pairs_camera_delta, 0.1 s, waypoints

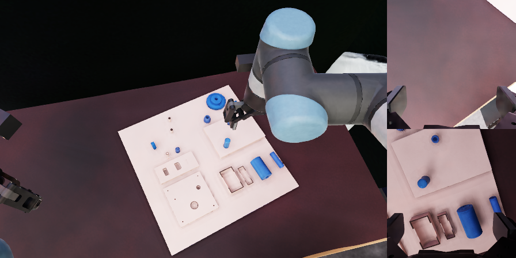R 141 -13 678, -1 48 88, 99 -10 6, 85. L -285 95 448, 2 44 90, 89 40 -22, 85. Camera 759, 0 -48 -88

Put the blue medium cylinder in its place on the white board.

R: position x=-45 y=+28 z=+82 rotation rx=+0.1 ry=-8.8 rz=-16.5 | L: position x=+0 y=+0 z=+0
